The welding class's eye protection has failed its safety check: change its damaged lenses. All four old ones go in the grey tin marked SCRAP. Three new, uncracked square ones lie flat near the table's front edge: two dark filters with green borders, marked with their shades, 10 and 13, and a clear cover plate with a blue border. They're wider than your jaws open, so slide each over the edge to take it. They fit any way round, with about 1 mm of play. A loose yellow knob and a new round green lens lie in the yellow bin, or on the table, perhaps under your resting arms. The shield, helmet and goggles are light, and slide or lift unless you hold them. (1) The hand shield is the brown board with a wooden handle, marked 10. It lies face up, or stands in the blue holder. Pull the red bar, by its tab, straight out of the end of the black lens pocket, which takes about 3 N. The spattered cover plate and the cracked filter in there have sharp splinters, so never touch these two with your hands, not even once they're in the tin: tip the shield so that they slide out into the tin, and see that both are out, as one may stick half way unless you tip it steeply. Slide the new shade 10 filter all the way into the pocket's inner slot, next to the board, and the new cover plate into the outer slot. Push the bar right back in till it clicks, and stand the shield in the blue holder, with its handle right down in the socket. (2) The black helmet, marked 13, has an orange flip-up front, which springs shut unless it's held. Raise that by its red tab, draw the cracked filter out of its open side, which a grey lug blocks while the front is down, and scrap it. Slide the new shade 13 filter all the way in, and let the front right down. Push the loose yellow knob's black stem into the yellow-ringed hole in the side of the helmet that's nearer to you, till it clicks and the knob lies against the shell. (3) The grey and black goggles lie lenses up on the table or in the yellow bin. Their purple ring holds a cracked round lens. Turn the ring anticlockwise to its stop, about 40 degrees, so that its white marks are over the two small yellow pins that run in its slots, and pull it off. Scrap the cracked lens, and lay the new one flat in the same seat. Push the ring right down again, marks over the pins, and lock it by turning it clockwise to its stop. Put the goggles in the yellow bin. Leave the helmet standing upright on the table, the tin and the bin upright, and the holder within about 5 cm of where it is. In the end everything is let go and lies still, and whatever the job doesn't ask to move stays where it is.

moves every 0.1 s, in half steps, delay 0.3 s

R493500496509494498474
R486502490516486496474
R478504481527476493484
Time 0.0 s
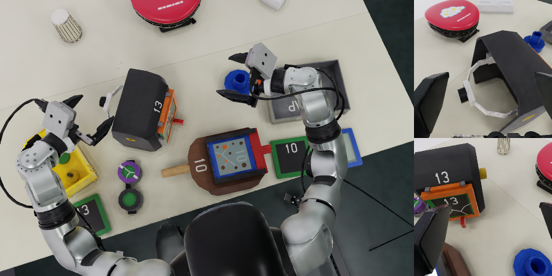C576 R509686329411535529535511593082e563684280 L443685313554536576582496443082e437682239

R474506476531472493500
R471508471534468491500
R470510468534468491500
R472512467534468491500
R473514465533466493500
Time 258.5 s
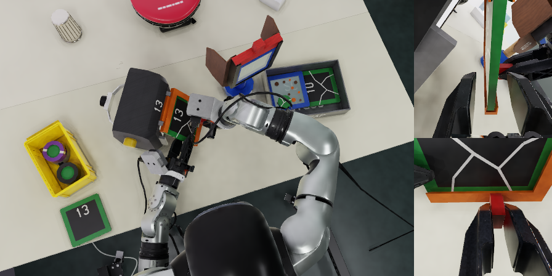C576 R499723313453587512524499597010e554673287 L488717306531507595570430483029e470711217

hold
hold
hold
hold
hold
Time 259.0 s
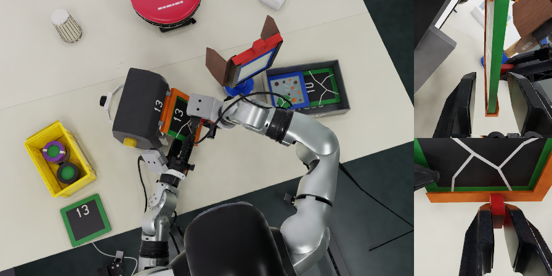C576 R499723313453587512524499597010e554673287 L488718306531507595570430483029e470711217

L500500500500498500471
L500500500500498500471
L500500500500500500484
L500500500500500500494
L500500500500500500494
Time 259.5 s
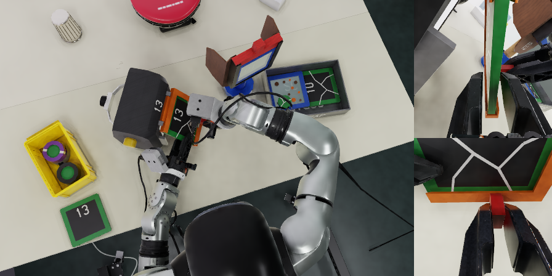C576 R499723313453587512524499597010e554673287 L488718306531507595570430483012e470711217

L500500500500500500494
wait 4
L498500493
L498500487
L495500476
L493500467
L492500458
L491500452
L490500449
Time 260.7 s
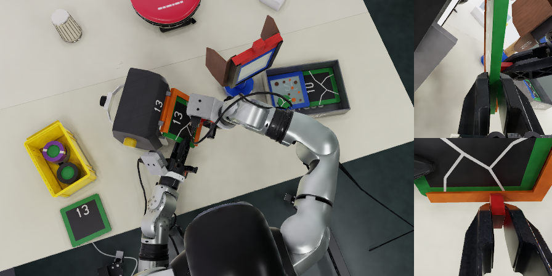C576 R499723313453587512524499597010e554673287 L488718304531507595570431483007e470710215

L491500447
L491500447
L489500447
L494500465
L493498469
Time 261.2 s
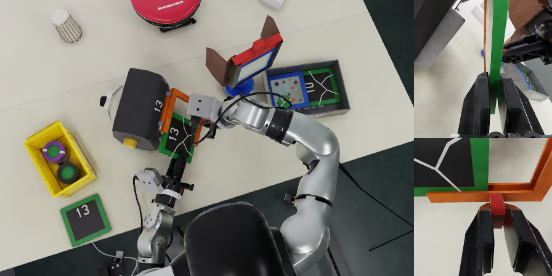C576 R499723313453587512524499597010e554673287 L486718293530507595570431483007e469707205

L495500467
L494498465
L496498478
L497498480
L497500480
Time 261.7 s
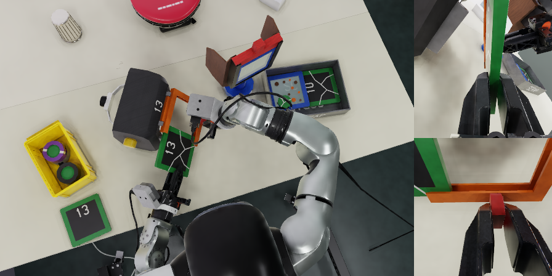C576 R499723313453587512524499597010e554673287 L484718286530507595570431483007e469704197

L496500478
L495500480
L495500480
L495498480
L496496486
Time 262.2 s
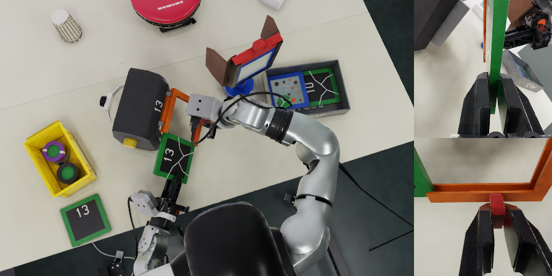C576 R499723313453587512524499597010e554673287 L483718282530507595570431483007e469701194

L496496493
L497498497
L497498497
L499498498
L497498495
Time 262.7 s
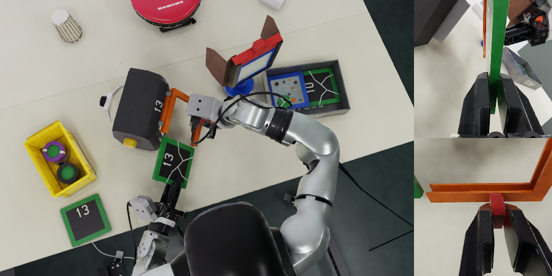C576 R499723313453587512524499597010e554673287 L483718279531507595570430483007e469700192

L499498498
hold
hold
hold
R493508502503500509491 L497500497
R486516504505500520491 L496500493
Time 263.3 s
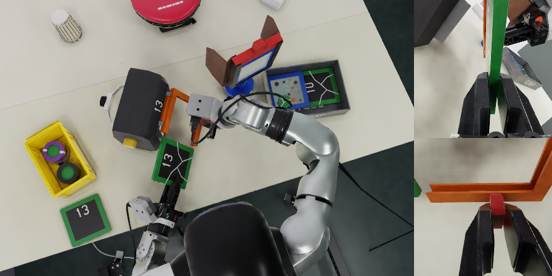C576 R499723313453587512524499597010e554673287 L482718279531507595570430483007e469699191

R476522505507500533491 L495500488
R471524508510500538491 L493500488499502502494
R466524509510500543491 L497498489502510509494
R466522511510500543491 L501496488504518514494
R463520512510500543491 L506496487505526520494
R463518512510500543491 L506496487503532526494
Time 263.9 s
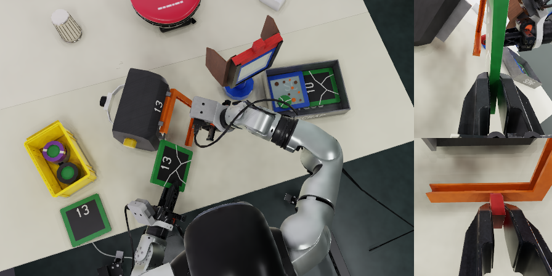C576 R495727314437576516524500597010e557679284 L482718277532507595570431482007e468698190

R463514512511500541491 L503496488504534528494
R465512513510500538491 L501494490504534528494
R472510510509500532491 L494494492504532528494
R476508510507500527491 L490492493506532531494
R485506508505500520491 L484490497506530531494
